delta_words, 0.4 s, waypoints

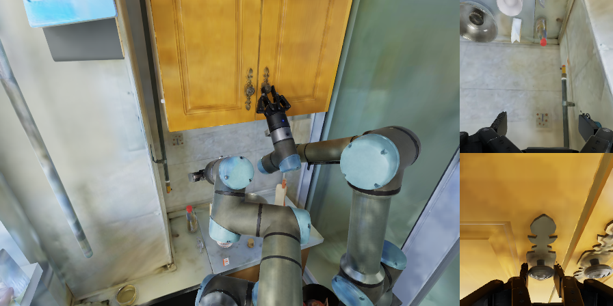R 148 204 869, -22 -71 67, -95 0 -31, 34. L -79 443 654, -32 54 78, -92 0 -38, 88. Camera 1055, 0 49 87, 100 0 0

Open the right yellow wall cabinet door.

R right 4 near 10 ccw 2 close 34
